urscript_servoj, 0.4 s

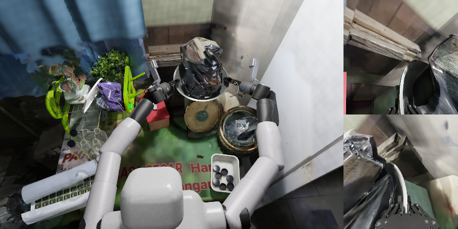R joints 77 48 -59 -42 103 48 5, 714 -389 353, 79 37 -49, -1 -79 -61, 12. L joints -81 -4 67 -37 -116 22 28, 735 -108 348, 73 -48 -49, -10 -79 61, 14. Camera -83 -36 1239, 55 -3 -83, -8 -100 -2
servoj([1.3404, 0.8400, -1.0369, -0.7252, 1.7909, 0.8340, 0.0848]) # right
rq_move(212) # right
servoj([-1.4152, -0.0700, 1.1662, -0.6380, -2.0253, 0.3755, 0.4973]) # left
rq_move(205) # left

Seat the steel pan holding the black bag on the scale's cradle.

servoj([1.3255, 0.8452, -1.0382, -0.7442, 1.8009, 0.8217, 0.0743]) # right
rq_move(139) # right
servoj([-1.4094, -0.0695, 1.1657, -0.6383, -2.0271, 0.3653, 0.4976]) # left
rq_move(141) # left
